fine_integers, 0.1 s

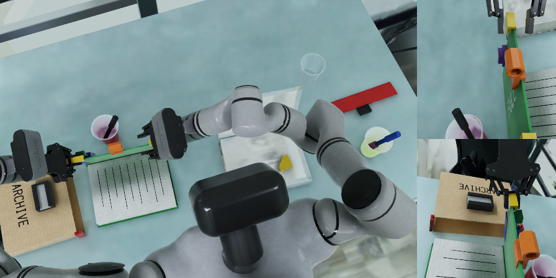R 322 104 217, 27 62 -74, 95 -8 29, 36. L 345 275 193, 18 -59 -79, -95 9 -29, 13. Camera -68 83 1194, 34 -12 -93, -32 -95 0
32190,10377,21722,-18957,-19373,-9903,3616,34522,27479,19342,17660,-21168,8761,1321

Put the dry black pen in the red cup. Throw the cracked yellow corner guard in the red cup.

32861,11897,19841,-18964,-19376,-9910,2846,34528,27477,19342,17659,-21181,8753,0
